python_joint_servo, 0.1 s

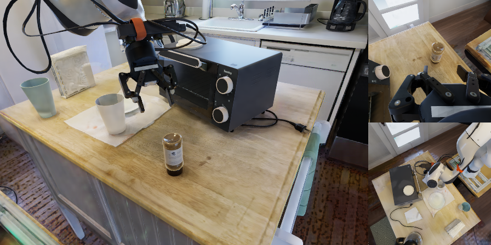R joints -10 10 -2 -133 -45 114 -38, 390 -233 137, -40 -57 -72, -83 55 2, 72. Camera 14 -558 405, 70 46 -54, 53 -85 -4
arm.servo_j([-0.179, 0.174, -0.029, -2.327, -0.785, 1.992, -0.671])
arm.gripper.move(0.072)

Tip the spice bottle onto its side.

arm.servo_j([-0.190, 0.132, -0.048, -2.421, -0.883, 2.070, -0.656])
